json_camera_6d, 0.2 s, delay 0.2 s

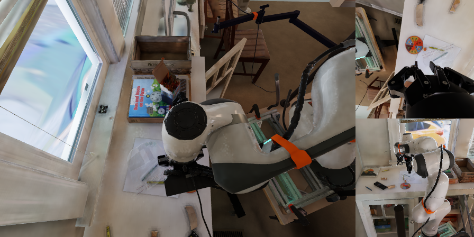R 8 151 599, -2 44 90, -98 17 -10, 44. Camera 744, 0 -45 -89
{"arm": {"position": [0.008, 0.151, 0.599], "rotation": [0.198, 0.882, -0.429, -0.980, 0.170, -0.104], "gripper": 0.044}}

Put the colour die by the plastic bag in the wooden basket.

{"arm": {"position": [-0.014, 0.216, 0.649], "rotation": [0.166, 0.879, -0.448, -0.986, 0.151, -0.071], "gripper": 0.044}}
